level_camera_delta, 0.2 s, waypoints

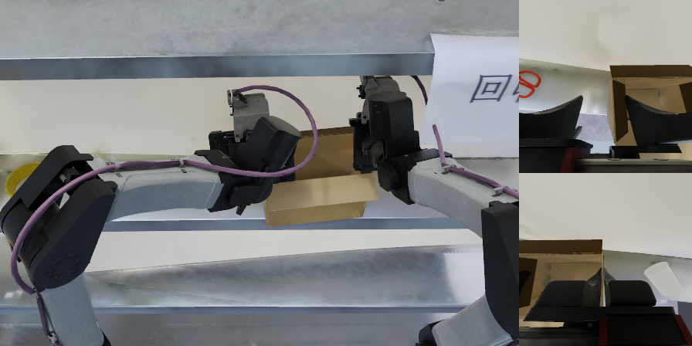R 178 724 646, -8 52 85, 100 0 10, 3. L -25 730 621, -3 48 88, 100 -6 7, 87. Camera 850, -2 77 63, 100 2 0

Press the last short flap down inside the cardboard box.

R503501500500500499497 L493508503499497496500
